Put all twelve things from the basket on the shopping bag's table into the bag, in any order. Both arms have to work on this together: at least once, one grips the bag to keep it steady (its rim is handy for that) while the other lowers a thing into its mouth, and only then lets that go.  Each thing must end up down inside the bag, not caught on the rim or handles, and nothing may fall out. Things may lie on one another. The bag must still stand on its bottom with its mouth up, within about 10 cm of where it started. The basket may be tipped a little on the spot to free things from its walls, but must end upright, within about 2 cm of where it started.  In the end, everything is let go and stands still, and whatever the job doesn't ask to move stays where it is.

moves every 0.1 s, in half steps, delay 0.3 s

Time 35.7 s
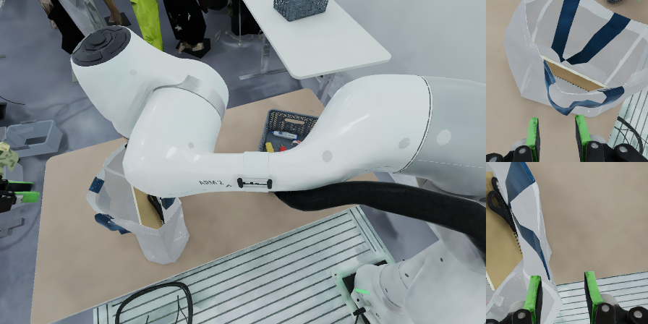C558 R458623319495599510597503525036e577567283 L387610300547580537577483438033e389564160

R546498525493506501500
R541500516494506500506
R552502525494508500506
R568498536491510501505
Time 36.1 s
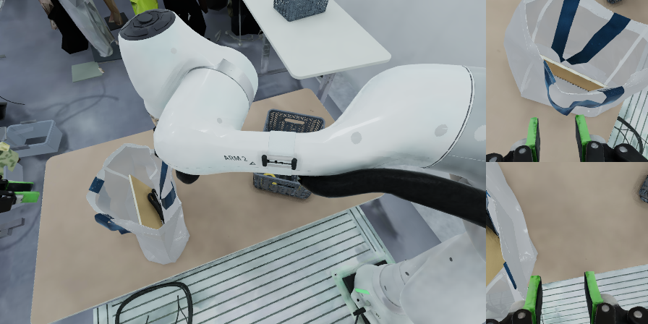C558 R469623325495600505598504519036e584563281 L387610300547580537577483438033e389564160

R542498519493506501500
R538500518496506500500
R550500525494508500500
R568498536491510501500
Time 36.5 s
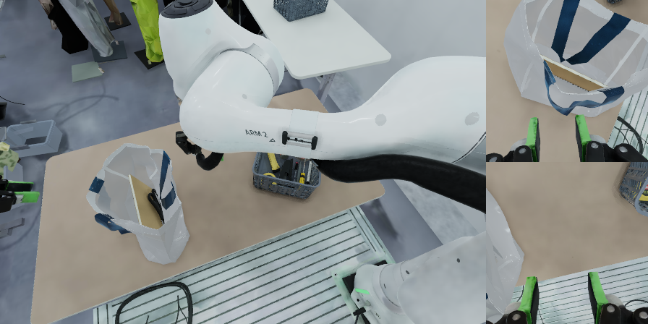C558 R479623330495600499599505513043e589560278 L387610300547580537577483438033e389564160

R545498522493506501500
R540504518494506500506
R551508523492510499506
R568506536491512501505
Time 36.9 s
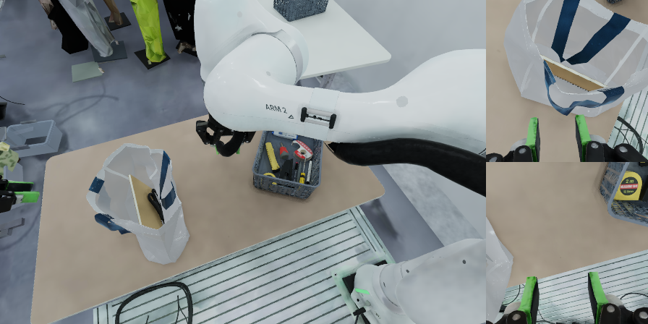C558 R490624336495600495600505507043e593558275 L387610300547580537577483438033e389564160

R543504522493506501500
R537512515494506500500
R547518523492508499500
R563522536491510501500
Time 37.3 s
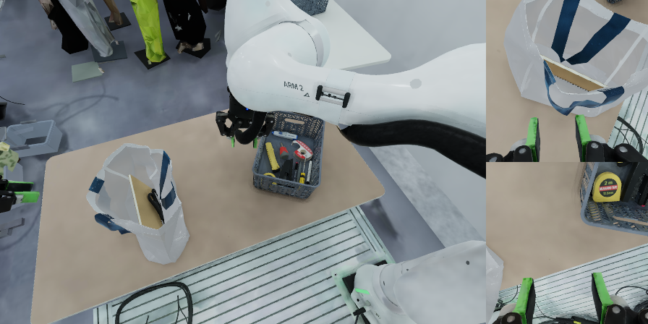C558 R500625341495599490600505500049e596558274 L387610300547580537577483438033e389564160

R541512521495506502500
R534518512496506500500
R542528519494508500500
R558538534491510501500
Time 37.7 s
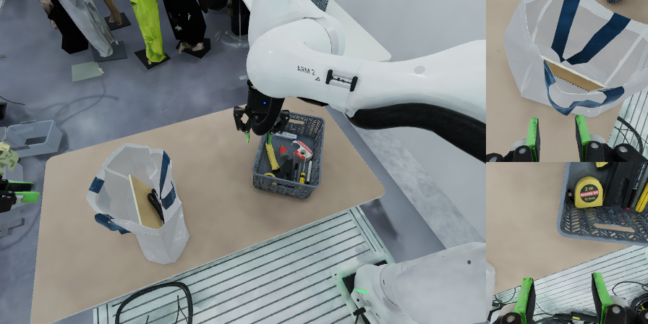C558 R510629347494598484600505494049e598557275 L387610300547580537577483438033e389564160

R536524523495506502500
R526526515496506500500
R534536518496508500500
R551550529494510500500
